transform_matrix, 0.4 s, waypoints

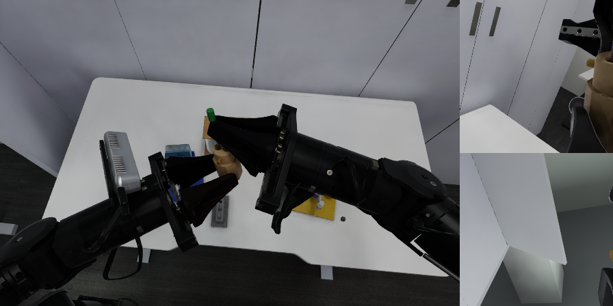R 238 50 579, 22 96 15, -95 18 26, 2. L 214 46 522, 52 -85 3, -81 -48 35, 30. Camera 83 24 858, 42 4 -91, 9 -100 0
right matrix: -0.224 -0.950 0.219 0.238 0.197 0.175 0.965 0.050 -0.954 0.259 0.148 0.579; gripper: 0.002
left matrix: 0.281 -0.805 0.522 0.214 0.206 -0.481 -0.852 0.046 0.937 0.348 0.031 0.522; gripper: 0.030

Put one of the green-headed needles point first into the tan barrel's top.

right matrix: -0.216 -0.952 0.216 0.236 0.197 0.175 0.965 0.050 -0.956 0.251 0.149 0.579; gripper: 0.018
left matrix: 0.281 -0.806 0.522 0.214 0.206 -0.480 -0.853 0.046 0.937 0.347 0.031 0.522; gripper: 0.000
